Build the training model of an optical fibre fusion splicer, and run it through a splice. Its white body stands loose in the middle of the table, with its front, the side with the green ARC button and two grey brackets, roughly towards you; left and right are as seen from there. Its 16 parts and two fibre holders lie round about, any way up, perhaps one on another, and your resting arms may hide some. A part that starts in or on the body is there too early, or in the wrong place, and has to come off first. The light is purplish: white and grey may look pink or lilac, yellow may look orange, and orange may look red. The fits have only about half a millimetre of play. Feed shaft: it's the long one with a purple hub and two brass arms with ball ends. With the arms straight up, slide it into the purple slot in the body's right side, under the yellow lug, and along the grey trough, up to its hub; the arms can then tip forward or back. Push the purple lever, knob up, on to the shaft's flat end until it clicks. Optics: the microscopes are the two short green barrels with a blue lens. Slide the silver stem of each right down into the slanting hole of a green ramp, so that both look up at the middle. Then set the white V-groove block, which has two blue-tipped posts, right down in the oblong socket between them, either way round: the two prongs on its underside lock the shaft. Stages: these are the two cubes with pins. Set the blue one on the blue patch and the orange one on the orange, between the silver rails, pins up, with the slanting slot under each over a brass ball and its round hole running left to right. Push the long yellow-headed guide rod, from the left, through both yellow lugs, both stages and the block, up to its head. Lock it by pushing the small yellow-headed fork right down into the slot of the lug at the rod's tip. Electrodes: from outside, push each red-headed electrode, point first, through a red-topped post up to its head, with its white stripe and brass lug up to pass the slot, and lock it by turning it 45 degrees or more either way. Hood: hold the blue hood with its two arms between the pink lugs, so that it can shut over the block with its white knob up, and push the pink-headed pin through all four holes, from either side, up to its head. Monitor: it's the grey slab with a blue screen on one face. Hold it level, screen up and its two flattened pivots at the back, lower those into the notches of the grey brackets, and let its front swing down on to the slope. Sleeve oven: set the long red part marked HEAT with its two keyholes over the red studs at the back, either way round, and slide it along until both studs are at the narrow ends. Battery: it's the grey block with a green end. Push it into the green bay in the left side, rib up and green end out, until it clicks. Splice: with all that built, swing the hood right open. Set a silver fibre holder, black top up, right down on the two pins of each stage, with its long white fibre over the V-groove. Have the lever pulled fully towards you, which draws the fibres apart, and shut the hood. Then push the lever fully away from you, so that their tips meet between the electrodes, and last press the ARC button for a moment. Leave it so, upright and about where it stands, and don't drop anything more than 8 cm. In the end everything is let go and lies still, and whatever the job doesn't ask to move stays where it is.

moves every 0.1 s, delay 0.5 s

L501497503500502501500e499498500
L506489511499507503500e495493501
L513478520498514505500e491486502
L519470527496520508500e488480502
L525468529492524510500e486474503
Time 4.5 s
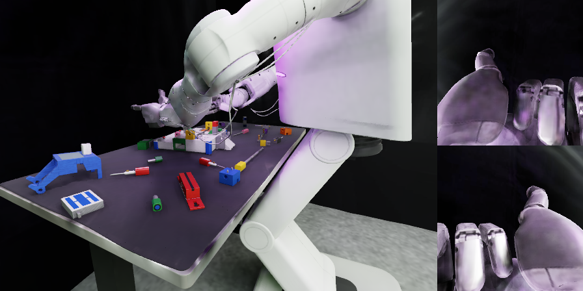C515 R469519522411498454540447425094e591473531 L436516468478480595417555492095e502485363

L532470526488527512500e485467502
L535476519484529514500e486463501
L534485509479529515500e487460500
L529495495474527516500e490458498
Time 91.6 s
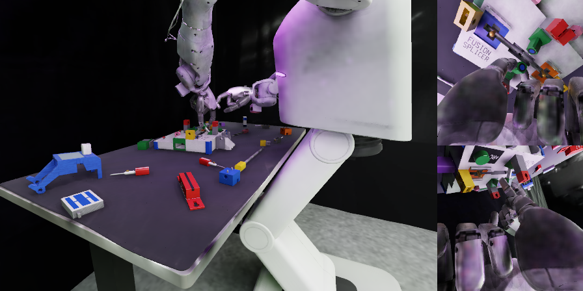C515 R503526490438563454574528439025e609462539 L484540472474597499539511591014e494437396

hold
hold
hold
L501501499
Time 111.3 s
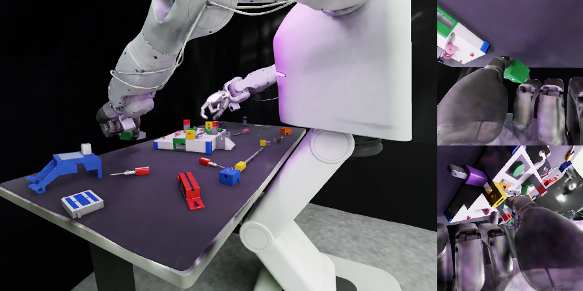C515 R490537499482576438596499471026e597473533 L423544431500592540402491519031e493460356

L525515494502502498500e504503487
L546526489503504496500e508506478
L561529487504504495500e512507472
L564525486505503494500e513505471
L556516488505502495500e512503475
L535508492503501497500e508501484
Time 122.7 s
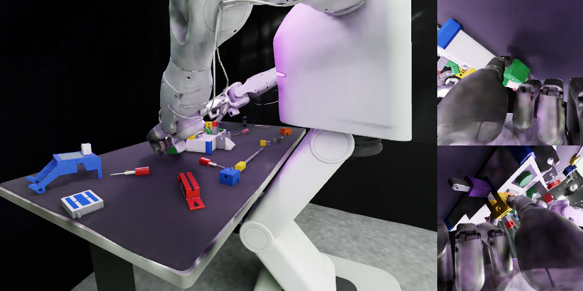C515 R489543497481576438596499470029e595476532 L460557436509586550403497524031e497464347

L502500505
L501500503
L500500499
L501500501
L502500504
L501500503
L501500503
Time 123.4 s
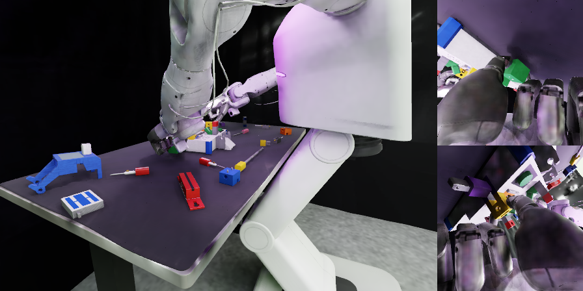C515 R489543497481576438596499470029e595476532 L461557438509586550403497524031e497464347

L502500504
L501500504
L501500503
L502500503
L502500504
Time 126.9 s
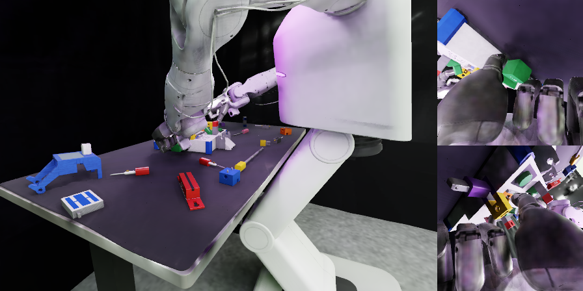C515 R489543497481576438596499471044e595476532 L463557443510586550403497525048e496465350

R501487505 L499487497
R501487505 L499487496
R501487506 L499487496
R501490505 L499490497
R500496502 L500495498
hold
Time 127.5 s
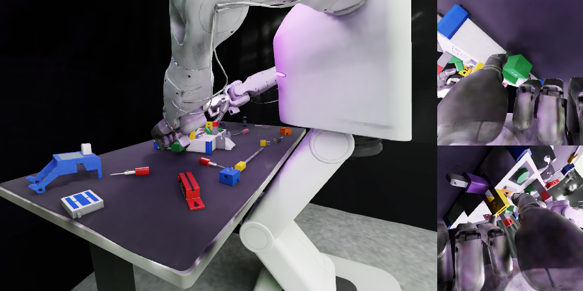C515 R490540498482576438596499471044e596474533 L462553442511586550403498525048e496463348

hold
hold
R500499500498501500500e501502499
R500497499492504499500e503506498
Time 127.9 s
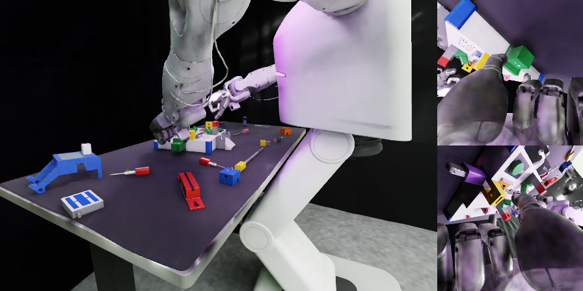C515 R490536500482576438596499471044e598473534 L462549441511586550403498525048e497461346

R500496498484507498500e507512496
R500494500477511498500e511519493
R501492504471514498500e515523491
R503491512467517498500e519524490
R506490522465519499500e523524488
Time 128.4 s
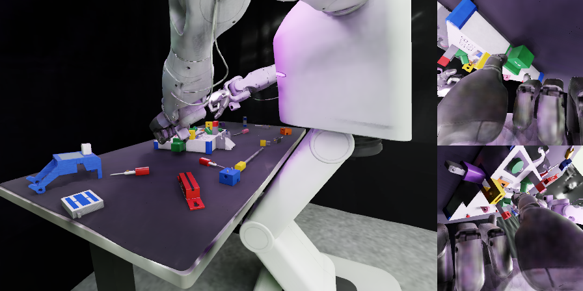C515 R490535499480573435595497468044e599475533 L462549441511586550403498525048e497461346

R510491534464521501500e526523487
R516493545464522502500e528522486
R522497552468522503500e528518485
R528500556471522504500e528515486
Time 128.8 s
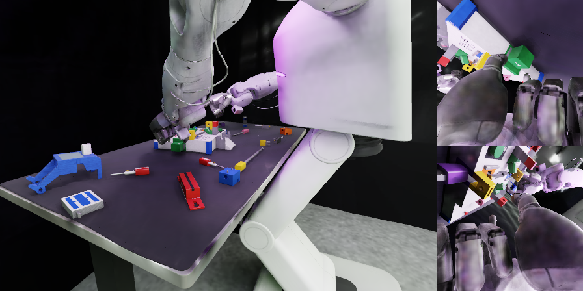C515 R490531502466542416586478454044e605482530 L462549441511586550403498525048e497461346

R531501555475520505500e526512487
R530502549480518505500e522508489
R526503537486514504500e517505492
R517502522493508502500e510503495
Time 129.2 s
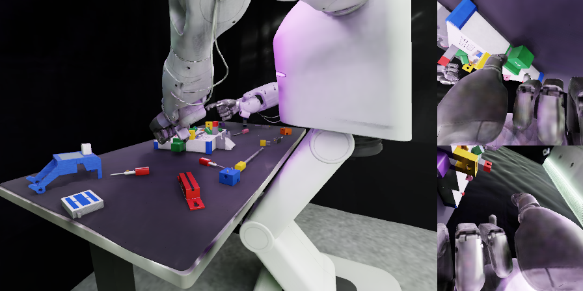C515 R495527521438496422571454447044e616491524 L462549441511586550403498525048e497461346

R507501508498503500500e504501498
R502500502
hold
hold
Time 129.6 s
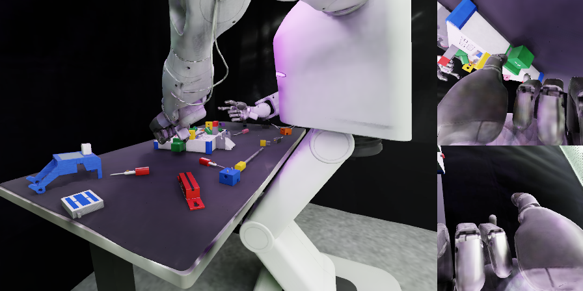C515 R507527542422470446560441446044e624495520 L462549441511586550403498525048e497461346

hold
R500499502499500501500e499501499
R498494504497502503500e498502499
R496488506495504505500e498503498
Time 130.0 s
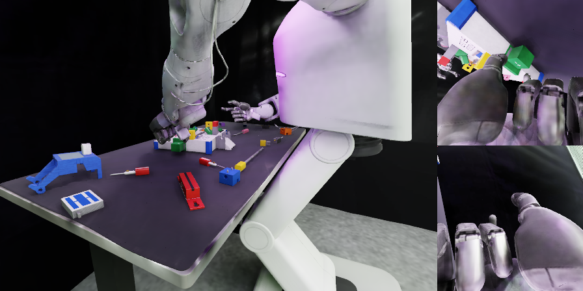C515 R509527544420469448559441445045e626496519 L462549441511586550403498525048e497461346

R495483510493506507500e498504496
R495479514490508509500e497505495
R497475517488510511500e497506494
R499473521486511513500e496508493
R501473525484512515500e495509491
R504474529482513515500e494509490
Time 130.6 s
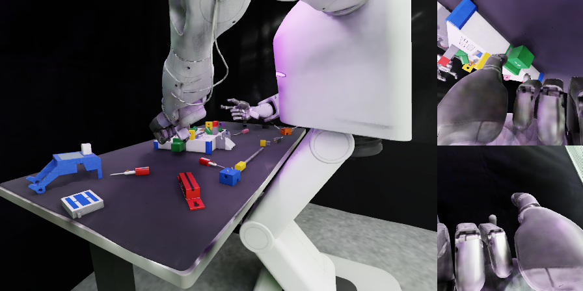C515 R508522547420460455560441446045e625497518 L462549441511586550403498525048e497461346

R508476532480514516500e495509490
R512480534478515517500e495509489
R517485535476515517500e495510488
R521491535475515517500e495510486
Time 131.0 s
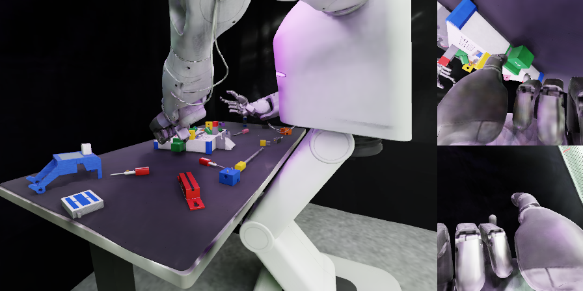C515 R507511557424438479562441449045e624500515 L462549441511586550403498525048e497461346

R524498535473515517500e494510486
R526505533472515518500e494510485
R528512530472514518500e493510485
R528519525471513518500e494509484
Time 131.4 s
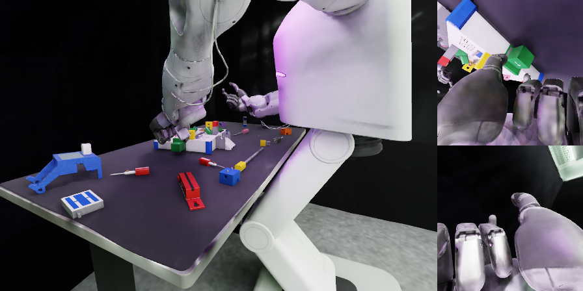C515 R513502572442421519566441454045e622504511 L462549441511586550403498525048e497461346

R527525520471512518500e494509484
R524529515471511517500e494508484
R522532510471509517500e494508484
R519534505472508518500e494507483
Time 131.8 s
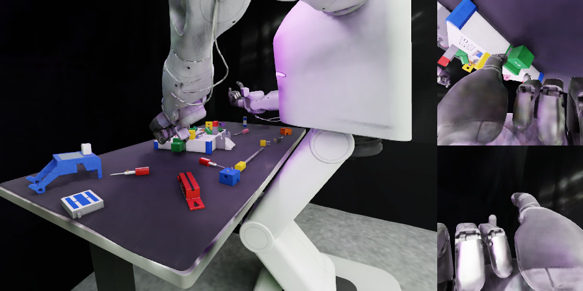C515 R524504587472427562573442464045e619508505 L462549441511586550403498525048e497461346

R516535499473508518500e494507483
R513533495474506517500e495506484
R510531492475505517500e495505484
R506528489477505517500e495505485
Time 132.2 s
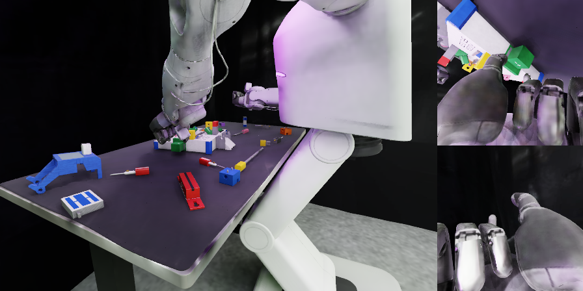C515 R535516594500459591583449477045e617511498 L462549441511586550403498525048e497461346

R503525487479504516500e495504486
R502522487481503515500e496503487
R501519487483502514500e497503488
R500515488486502513500e497502489
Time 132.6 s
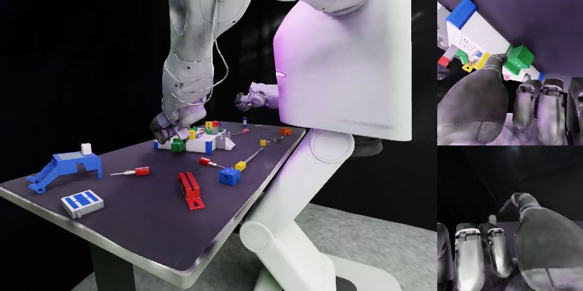C515 R540530592515500599593465486045e615514491 L462549441511586550403498525048e497461346

R499512489488501511500e497502490
R499509490489501509500e497502492
R499507492492501507500e498501494
R499505494495501505500e498501495
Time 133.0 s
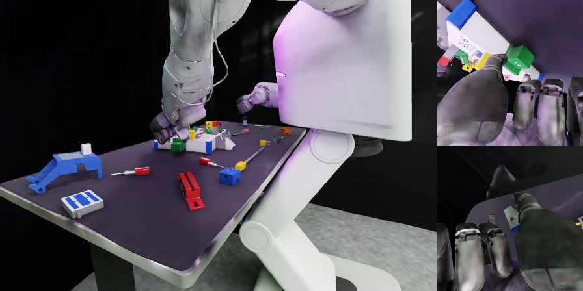C515 R541540587515532594598485490045e613515486 L462549441511586550403498525048e497461346

R500503497497501503500e499501497
R500502499e499500499
hold
hold
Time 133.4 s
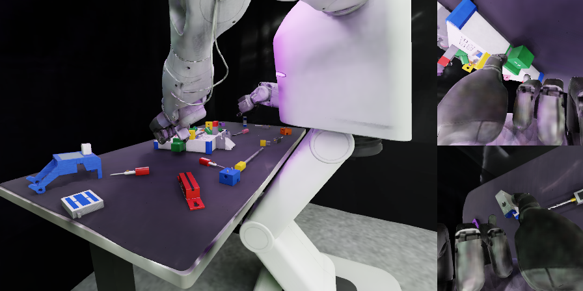C515 R540543582510547587599497490045e612516482 L462549441511586550403498525048e497461346

hold
hold
hold
hold
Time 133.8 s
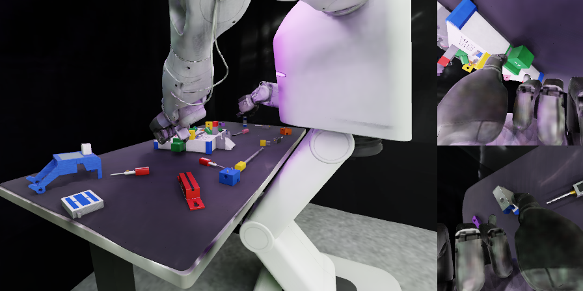C515 R540544581509550586599500490045e612516481 L462549441511586550403498525048e497461346

R500503501499499500487
R500505503499499500487
R499505503500499500495
R498505502e512498512
R499504502e514497514
R501504504501499500500
R499503502
R500502501
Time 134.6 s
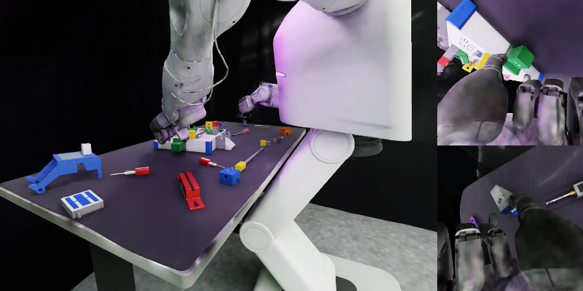C515 R540546582509551586600499491033e613516483 L462549441511586550403498525048e497461346

R500503501
R500503502e507498508
R500502502e508497510
R501502502
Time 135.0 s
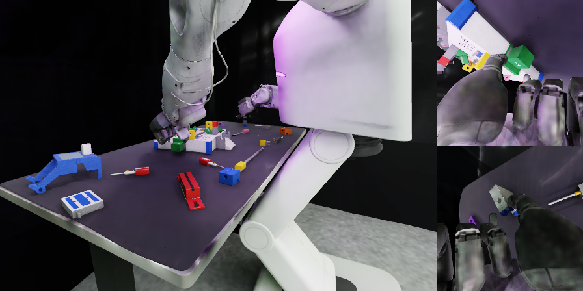C515 R539547583508550586600500492033e616515486 L462549441511586550403498525048e497461346

R500503501
R500503502
R500502502
hold
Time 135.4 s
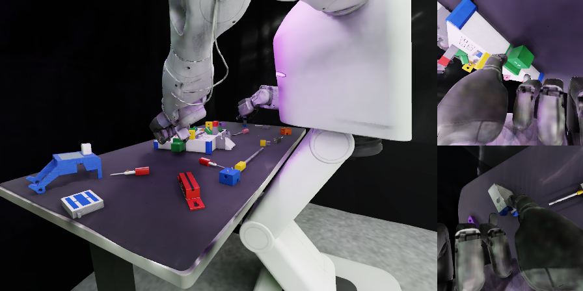C515 R539548584507550586600500492033e617515488 L462549441511586550403498525048e497461346

R499501501e505498507
R499502502e506497508
R501503502
R500502501
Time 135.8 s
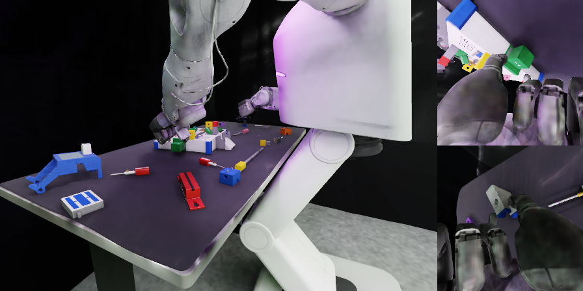C515 R540550584507550586600500492033e618514489 L462549441511586550403498525048e497461346

hold
hold
hold
hold
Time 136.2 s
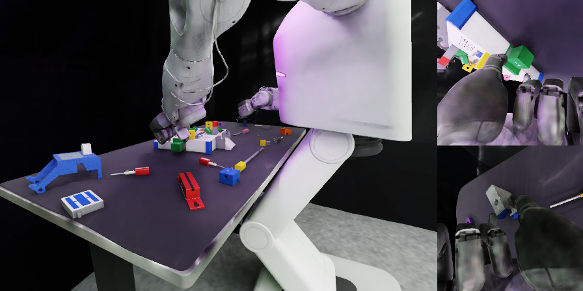C515 R539550585507550586600500492033e618514491 L462549441511586550403498525048e497461346

R500500500500499500474
R500500500500499500474
R500500500500500500493
R500500500500500500493
R500500500500500500493
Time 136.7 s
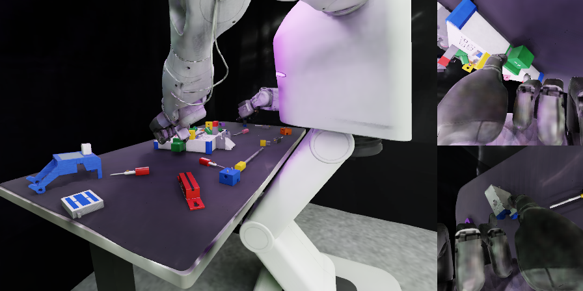C515 R539551585507550586600500492033e619514491 L462549441511586550403498525048e497461346

R500494500
R500488500
R501492500
R501493500
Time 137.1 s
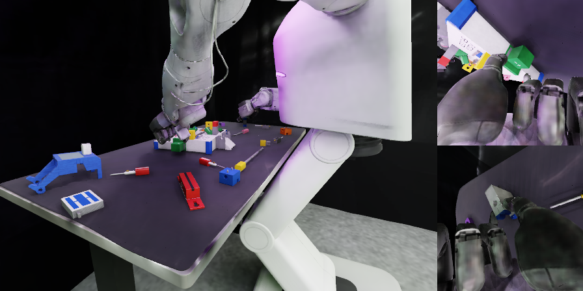C515 R539551585507550586600500492018e619514491 L462549441511586550403498525048e497461346

R500489500e507497508
R500486501e508496510
R501487501
R501493500
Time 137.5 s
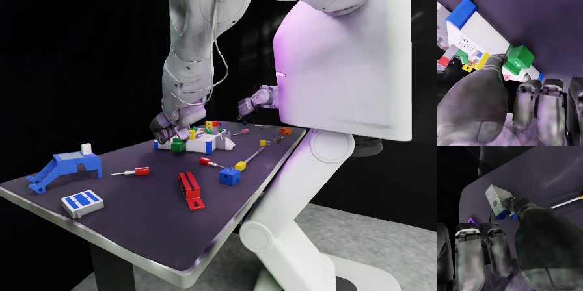C515 R539548585507550586600500492018e619513492 L462549441511586550403498525048e497461346

hold
hold
hold
L501495501e501500497
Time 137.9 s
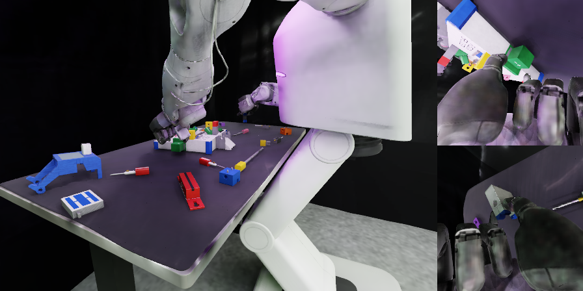C515 R539542585507550586600500492018e621513494 L462549441511586550403498525048e497461346

L502482503501500499500e505500489
L501466503e509499480
L499457499e512497476
L498459496499500501500e512496478
L497473495e508498486
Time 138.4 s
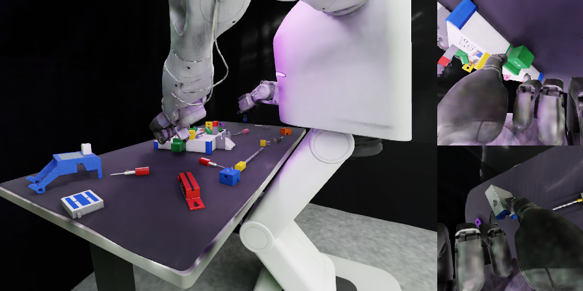C515 R539542585507550586600500492018e621512494 L462548441511586550403498525048e498461344

L498489497e504499494
hold
hold
hold
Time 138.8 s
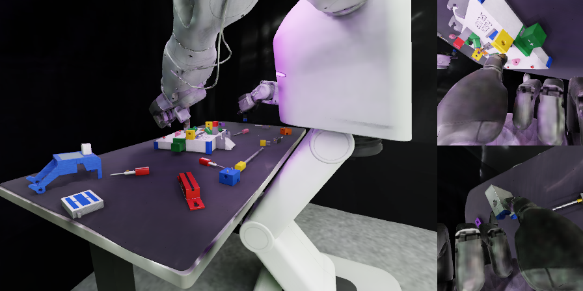C515 R539542585507550586600500492018e621512494 L463532442511586550403498525048e501460337

hold
L502501502e500501501
L508501509501503501500e499505503
L517499519502506501500e498510507
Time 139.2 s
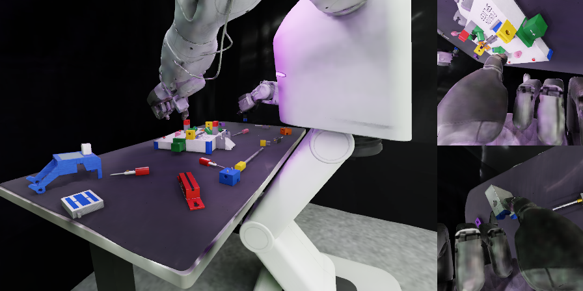C515 R539542585507550586600500492018e621512494 L462529441511586550403498525048e503460335

L526499528503508501500e497515510
L532498535504510501500e497520514
L538496540505511500500e499525516
L543493542507511500500e502531517
L545490542509511500500e507536517
L543487539510509500500e512539516
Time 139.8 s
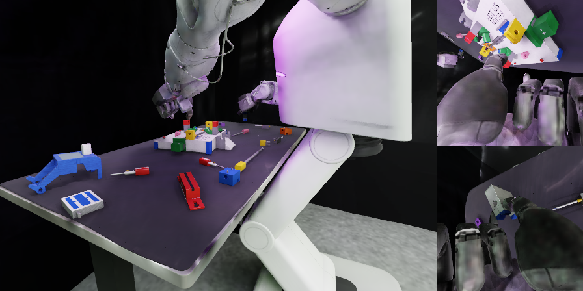C515 R539542585507550586600500492018e621512494 L468529448513585551405495532048e502464338

L539483535511506500500e517541515
L533480530512502499500e524543514
L523478524512498498500e531543512
L511481514511495498500e537542510
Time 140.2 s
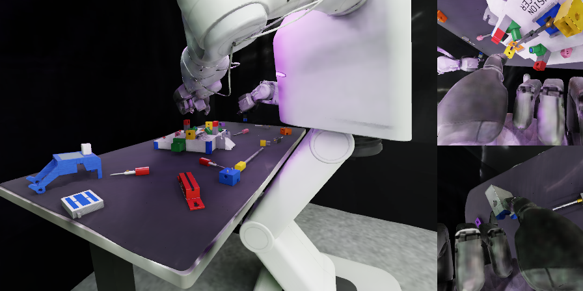C515 R539542585507550586600500492018e621512494 L485525466521580557412490546048e504477344

L500485504510492497500e543538507
L490492495508489497500e546534505
L481499485505485497500e549529503
L477507476502484496500e550523501
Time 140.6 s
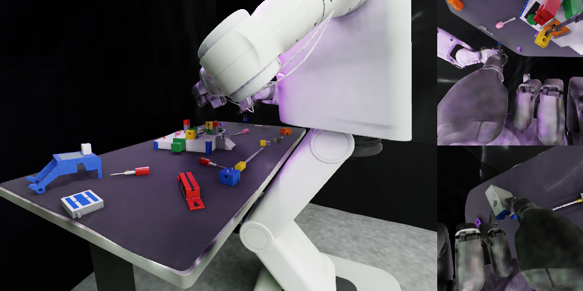C515 R539542585507550586600500492018e621512494 L498516479523569569414481547048e514494350

L475515468500483495500e549517500
L475520463498483496500e548512499
L478525460496484496500e543508498
L482524461496486496500e537504498
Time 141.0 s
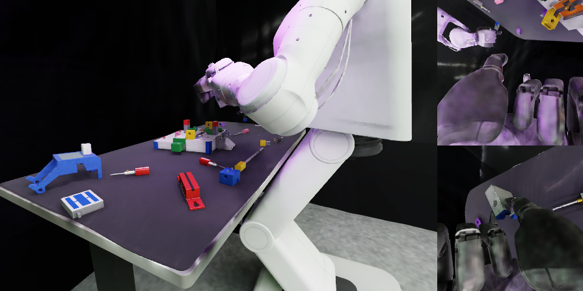C515 R539542585507550586600500492018e621512494 L493512477511560579407479529048e532508352

L487522466496489496500e530502499
L492517473496492497500e522500499
L496509484498495499500e513500499
L499503495e505500500
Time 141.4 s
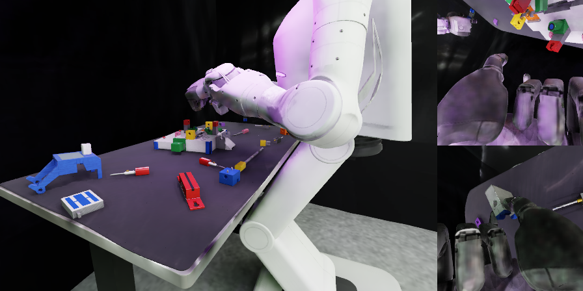C515 R539542585507550586600500492018e621512494 L482520462494562578401485505048e551514352

hold
hold
hold
hold
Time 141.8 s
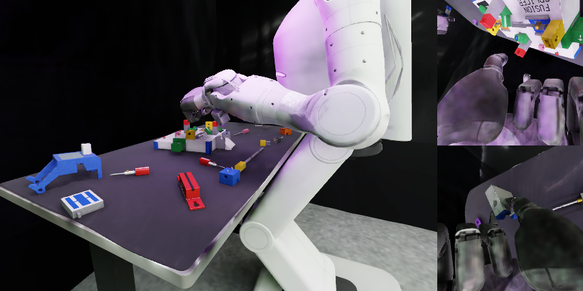C515 R539542585507550586600500492018e621512494 L478527450487566574401489493048e561515352

R499500500e499500500
R497500499502499498490e499500500
R495500497505498495490e499500500
R493499495508498493490e499500500
R491497494511497491490e498500500
R488494492513495490490e498500500
R484492489515494490490e498500500
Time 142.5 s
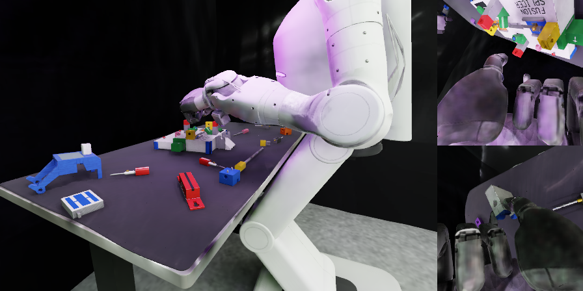C515 R539542585507549587600499493018e621512494 L478527450487566574401489492048e562515352

R481490486517494490490e498500500
R479487483519493489490e498500500
R476484480521491489490e498500500
R473481475523490491490e498500500
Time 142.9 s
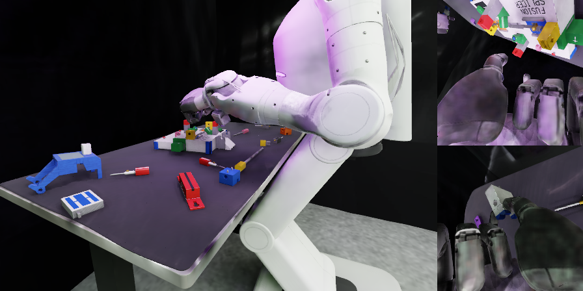C515 R535541582508534594599486497018e620512494 L478527450487566574401489492048e562515352

R472479470523489492490e498500499
R470478465524488493490e498500499
R470477460524488495490e498500500
R470478455523487496490e498500500
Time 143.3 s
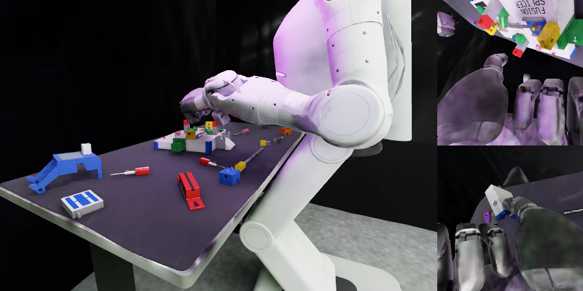C515 R527535575500504600595470501018e620513494 L478527450487566574401489492048e562515352

R472479453522486497490e498500500
R475480451522487498490e498500500
R478482449520487499490e498500500
R481485450518487500490e499500500
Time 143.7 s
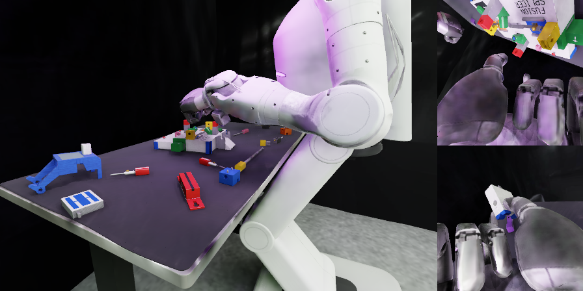C515 R514525560482469593591459504018e619513494 L478527450487566574401489492048e562515352

R485487454516488500490e499500500
R488489458514490500490e499500500
R492492466511492501490e499500500
R495495476507494501490e499500500
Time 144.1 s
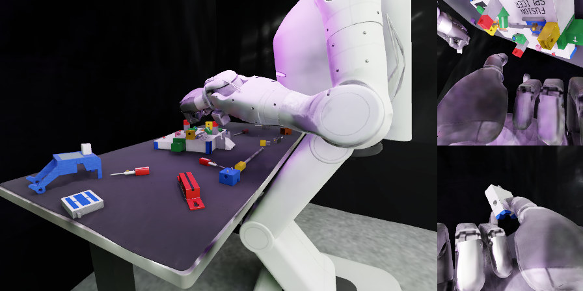C515 R503516538463442573588454508018e618513494 L478527450487566574401489492048e562515352

R497497485504496501490e499500500
R498498494e499500500
hold
hold
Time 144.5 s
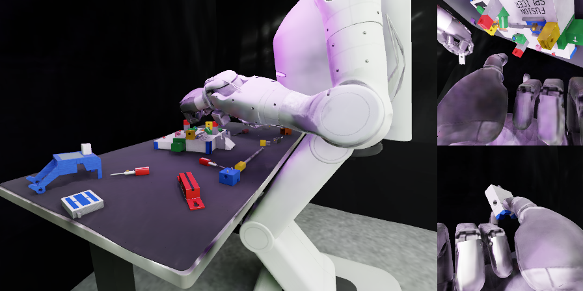C515 R498511520454428553587453511018e618513494 L478527450487566574401489492048e562515352

hold
hold
R497496497502499500490e499499502
R491484488507495502490e494498507
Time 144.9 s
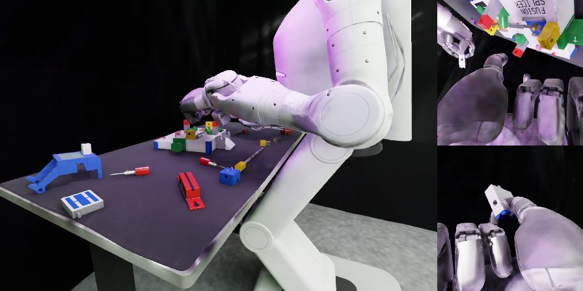C515 R497510517453426549587453513018e617513494 L478527450487566574401489492048e562515352

R483469477514490504490e489495514
R477457464521486505490e483491521
R476451453527483506490e479487527
R479450444533481507490e476482531
R485455437538480507490e475477533
R493465434541481507490e475472535
R499478437545482507490e476466536
